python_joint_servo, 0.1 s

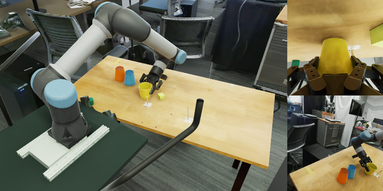R joints -193 -31 70 -73 -101 -7, 528 -30 49, -84 0 -54, 1 -100 0, 66. Camera -427 -711 909, 64 47 -61, 59 -81 0
arm.servo_j([-3.363, -0.542, 1.225, -1.271, -1.760, -0.127])
arm.gripper.move(0.066)

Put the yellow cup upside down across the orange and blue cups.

arm.servo_j([-3.365, -0.712, 1.436, -1.566, -1.720, -0.163])
arm.gripper.move(0.026)
